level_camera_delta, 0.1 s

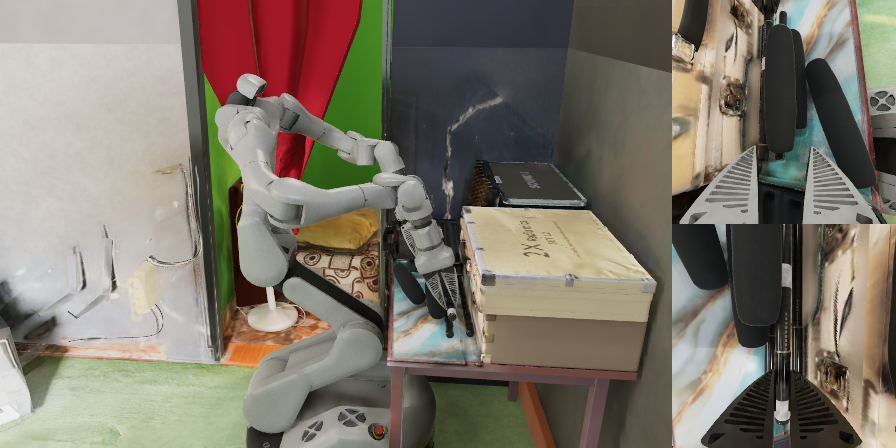R 310 756 1445, 35 94 -5, 93 -35 -12, 18. L 290 721 1743, 39 87 -29, -89 44 11, 67. Base. Camera 840, 0 34 94, 100 0 0

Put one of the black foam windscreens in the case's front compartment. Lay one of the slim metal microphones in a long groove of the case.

R500500500500500500482 L496498458493502491501
